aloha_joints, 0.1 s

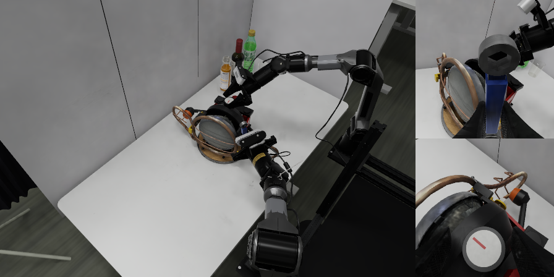R joints 24 102 -78 42 31 -56, 417 -29 232, 47 64 -61, 78 -62 -4, 61. L joints -60 61 -27 -64 -30 42, 251 86 266, 81 -51 -29, -46 -86 23, 15. Camera -79 637 1054, 41 -46 -79, -74 -67 0
[-1.055, 1.062, -0.465, -1.119, -0.525, 0.738, 0.15, 0.415, 1.776, -1.366, 0.732, 0.546, -0.972, 0.61]

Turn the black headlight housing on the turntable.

[-1.055, 1.062, -0.465, -1.119, -0.525, 0.738, 0.00, 0.507, 1.733, -1.314, 0.346, 0.384, -0.453, 0.62]
